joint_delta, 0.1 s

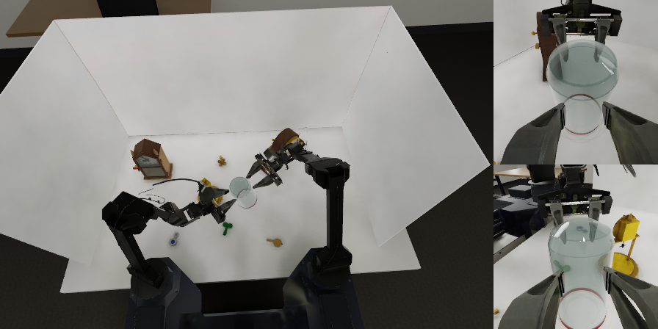R joints 7 35 9 64 93 -139, 334 -59 167, -47 84 -27, 87 49 1, 41. L joints -27 11 62 35 -60 -10, 283 29 153, 50 -82 -29, -85 -52 1, 40. Camera -163 -31 1092, 53 -1 -85, -6 -100 -2

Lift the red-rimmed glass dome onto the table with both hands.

R511545497498493480499 L491560492477446533499
